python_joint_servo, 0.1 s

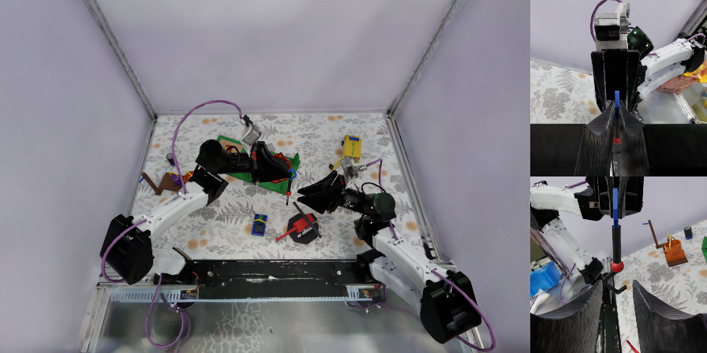R joints 21 49 17 57 -52 46, 164 -83 298, 22 94 26, 91 -10 -41, 34. L joints -36 78 55 39 57 -39, 197 -35 363, -7 -99 14, -91 12 40, 4. Camera -170 14 965, 51 2 -86, 0 -100 -2
right.servo_j([0.365, 0.847, 0.290, 0.997, -0.915, 0.809])
right.gripper.move(0.034)
left.servo_j([-0.636, 1.357, 0.963, 0.689, 0.988, -0.679])
left.gripper.move(0.004)

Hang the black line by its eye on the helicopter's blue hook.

right.servo_j([0.438, 0.894, 0.350, 0.972, -0.823, 0.760])
right.gripper.move(0.035)
left.servo_j([-0.631, 1.357, 0.977, 0.705, 0.993, -0.678])
left.gripper.move(0.000)
